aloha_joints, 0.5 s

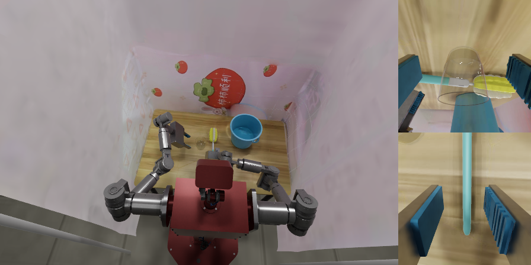R joints 148 -97 11 83 38 -87 -95, 391 -34 59, 33 18 -93, 2 -98 -18, 35. L joints 22 115 38 48 -157 98 -88, 480 137 86, 7 -54 -84, 99 13 0, 74. Camera -157 31 1303, 51 3 -86, 6 -100 0
[0.392, 2.015, 0.667, 0.844, -2.741, 1.718, -1.529, 1.00, 2.588, -1.694, 0.190, 1.457, 0.668, -1.513, -1.664, 0.48]

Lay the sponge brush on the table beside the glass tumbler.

[0.392, 2.015, 0.667, 0.844, -2.741, 1.718, -1.529, 1.00, 2.645, -1.735, 0.347, 1.578, 0.701, -1.741, -1.665, 0.48]
